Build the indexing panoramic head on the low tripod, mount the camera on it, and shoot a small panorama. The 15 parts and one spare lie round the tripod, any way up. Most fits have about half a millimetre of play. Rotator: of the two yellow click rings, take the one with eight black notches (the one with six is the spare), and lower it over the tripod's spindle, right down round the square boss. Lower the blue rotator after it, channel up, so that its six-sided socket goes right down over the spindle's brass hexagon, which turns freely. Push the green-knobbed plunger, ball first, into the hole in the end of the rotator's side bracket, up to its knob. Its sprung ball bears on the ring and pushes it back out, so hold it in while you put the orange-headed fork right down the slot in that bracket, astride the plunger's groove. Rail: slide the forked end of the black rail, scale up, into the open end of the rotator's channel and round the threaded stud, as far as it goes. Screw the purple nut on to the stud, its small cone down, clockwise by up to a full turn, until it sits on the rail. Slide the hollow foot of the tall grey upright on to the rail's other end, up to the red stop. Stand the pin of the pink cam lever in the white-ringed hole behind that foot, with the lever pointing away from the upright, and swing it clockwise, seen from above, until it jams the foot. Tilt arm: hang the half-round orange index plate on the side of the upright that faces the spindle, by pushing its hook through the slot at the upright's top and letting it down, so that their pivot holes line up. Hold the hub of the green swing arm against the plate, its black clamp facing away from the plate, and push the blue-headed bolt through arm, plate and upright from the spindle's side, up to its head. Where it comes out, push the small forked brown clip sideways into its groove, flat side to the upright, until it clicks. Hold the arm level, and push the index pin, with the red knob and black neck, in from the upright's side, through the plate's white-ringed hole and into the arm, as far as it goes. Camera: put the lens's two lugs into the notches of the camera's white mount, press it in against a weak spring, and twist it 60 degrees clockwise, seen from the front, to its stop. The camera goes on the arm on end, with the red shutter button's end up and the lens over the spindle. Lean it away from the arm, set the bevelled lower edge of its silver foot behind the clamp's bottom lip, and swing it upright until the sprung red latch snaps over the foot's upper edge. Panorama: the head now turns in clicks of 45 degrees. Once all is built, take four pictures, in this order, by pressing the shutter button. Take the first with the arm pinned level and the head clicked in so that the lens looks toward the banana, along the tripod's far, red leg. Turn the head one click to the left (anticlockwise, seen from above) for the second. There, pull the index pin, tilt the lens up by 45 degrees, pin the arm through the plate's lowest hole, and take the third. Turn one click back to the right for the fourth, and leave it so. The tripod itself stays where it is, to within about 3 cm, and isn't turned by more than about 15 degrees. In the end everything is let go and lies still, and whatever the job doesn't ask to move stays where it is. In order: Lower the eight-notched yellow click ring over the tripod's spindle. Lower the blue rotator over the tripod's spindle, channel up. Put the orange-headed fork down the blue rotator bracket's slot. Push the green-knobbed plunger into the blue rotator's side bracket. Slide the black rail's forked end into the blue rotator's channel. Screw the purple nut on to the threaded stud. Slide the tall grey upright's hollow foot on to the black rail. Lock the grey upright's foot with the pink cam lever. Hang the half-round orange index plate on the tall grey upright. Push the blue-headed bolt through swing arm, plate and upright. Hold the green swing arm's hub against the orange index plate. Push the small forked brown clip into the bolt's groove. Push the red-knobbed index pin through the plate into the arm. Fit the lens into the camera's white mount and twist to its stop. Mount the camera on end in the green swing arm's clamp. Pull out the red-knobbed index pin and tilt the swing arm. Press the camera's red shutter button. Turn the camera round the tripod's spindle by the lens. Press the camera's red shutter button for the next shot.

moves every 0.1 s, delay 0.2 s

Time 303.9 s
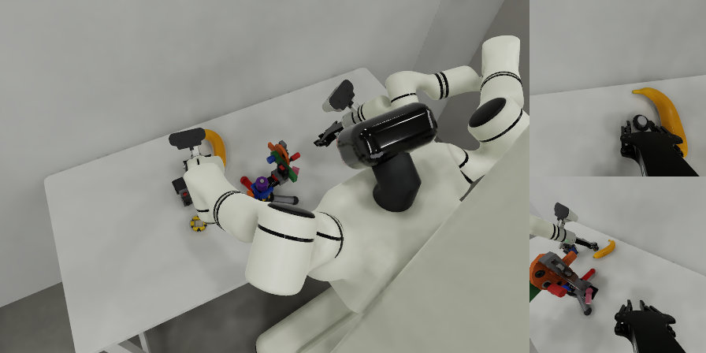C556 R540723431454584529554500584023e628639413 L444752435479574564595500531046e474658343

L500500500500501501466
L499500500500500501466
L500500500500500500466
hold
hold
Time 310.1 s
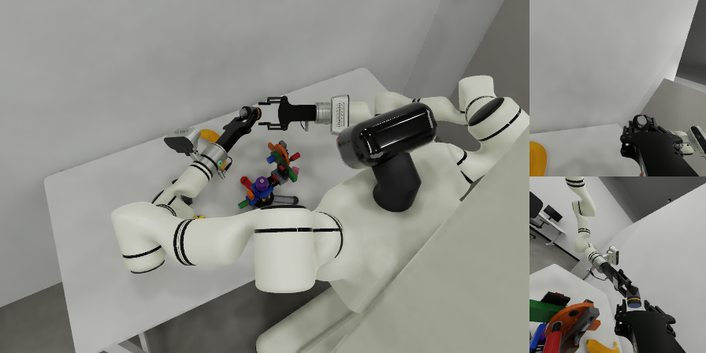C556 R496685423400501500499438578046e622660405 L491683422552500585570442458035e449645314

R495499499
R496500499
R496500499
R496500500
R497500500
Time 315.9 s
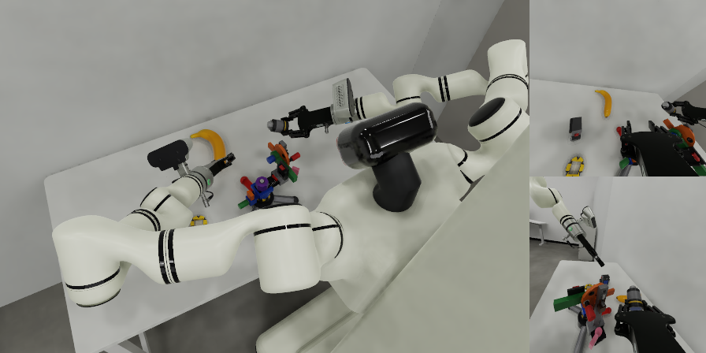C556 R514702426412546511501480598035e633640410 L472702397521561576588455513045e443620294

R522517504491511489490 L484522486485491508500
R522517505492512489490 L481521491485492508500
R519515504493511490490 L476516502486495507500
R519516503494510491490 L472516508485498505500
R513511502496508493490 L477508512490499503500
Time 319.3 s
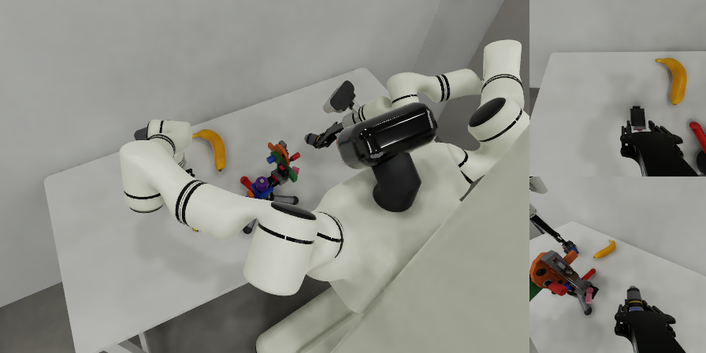C556 R541723431454584529554500584035e629641412 L438735398488597521588500547045e451630334

L500505501
L500505501
L500506502
L500505501
L501503501
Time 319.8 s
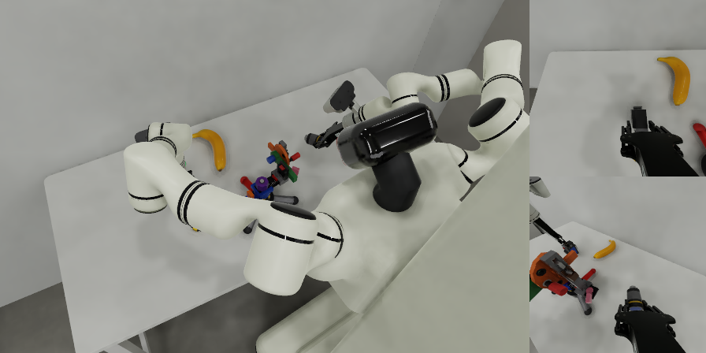C556 R541723431454584529554500584035e629641412 L438738398488597521588501547045e452632335

L500502501
L500503501
L500503501
L500503501
L500502501
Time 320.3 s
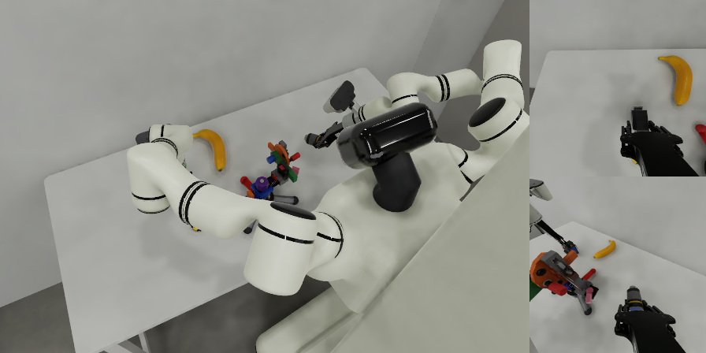C556 R541723431454584529554500584035e629641412 L438740398488597521588501547045e453634335

hold
hold
hold
hold
L500500501500501500460
L500500501500501500460
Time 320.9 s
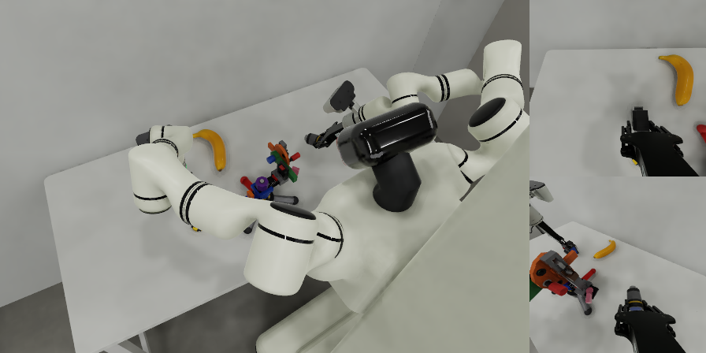C556 R541723431454584529554500584035e629641412 L438740398488597521589501547045e453634336

L500500500500500500466
L500500500500500500466
L500500500500500500466
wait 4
R499497501501497501490 L501490500
R497493503503494501490 L501480501501498500490
R496488505506490502490 L501475503502491499490
R493484506509486503490 L502476504503485497490
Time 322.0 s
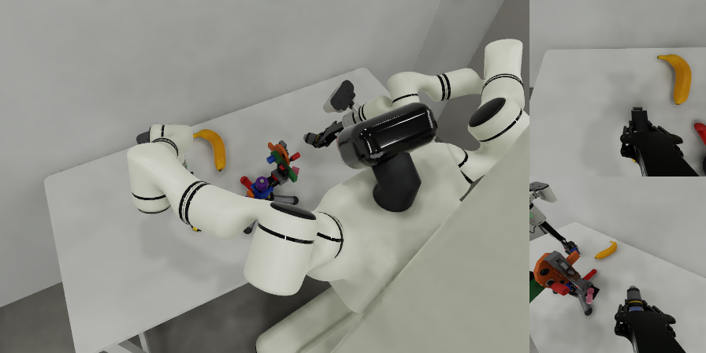C556 R540722431452583529551499586035e630640411 L439738398489597521588500547035e452633335

R493482507511485503490 L505480505503484496490
R494482507511485503490 L506483504503483496490
R494482507511485503490 L507484504503483496490
R495482509512486503490 L506484504503483496490
R494481510513486504490 L506484504503483495490
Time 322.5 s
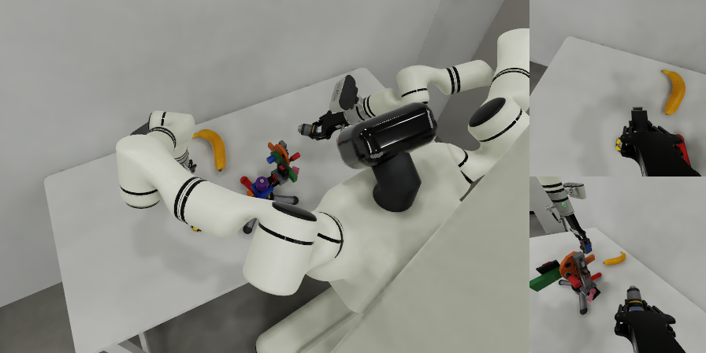C556 R535714434440575529527485595035e634633411 L442729400490597522570491571035e450626334

R494482509513486504490 L507484504503483495490
R495483509513487503490 L507484504503482495490e501484503
R494482508513488503490 L507484505502483495490e501484503
R493482507514488503490 L506483507503483496490
R493483507515488503490 L508484506503483496490
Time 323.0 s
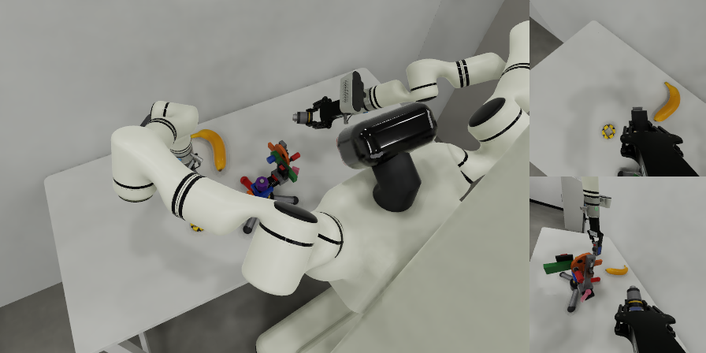C556 R531704438428564528503463593035e637628410 L446722401492597523541482589035e450621334

R489484503515489503490 L507485504502483495490
R486485499515490503490 L507484504503483495490
R482487493515490504490 L507484504503483495490
R479488489516490504490 L507484504502483495490
R478489487516490503490 L507484505502482495490
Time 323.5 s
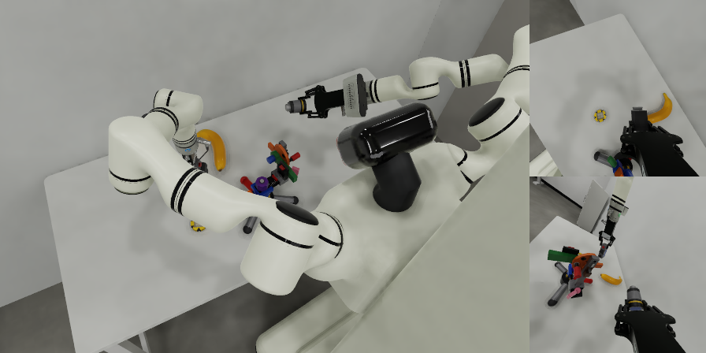C556 R525694440419551528487437577035e639630408 L451715403493597525507476597035e450616334

R478489487515491503490 L508485505502483495490
R487494492508495502490 L504490503502491497490
R489495493507496502490 L504491502502492498490
R487492494511495502490 L504490502501489497490
R487493493510495502490 L504490503501490497490
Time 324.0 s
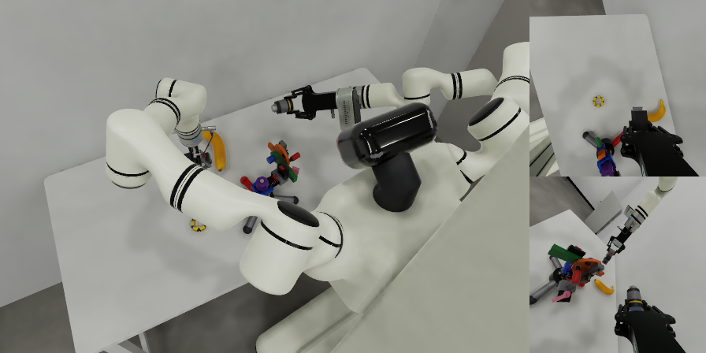C556 R515689435413540527481420557035e637640407 L454709404494596526478473594035e450612334

R493497496505498501490 L502493503501494498490
R494497497505499501490 L501494502501496499490
R494496497506498501490 L502494502501494498490
R493496495505497501490 L502494502501495498490
R494497497505498501490 L502495502501495499490e502492501
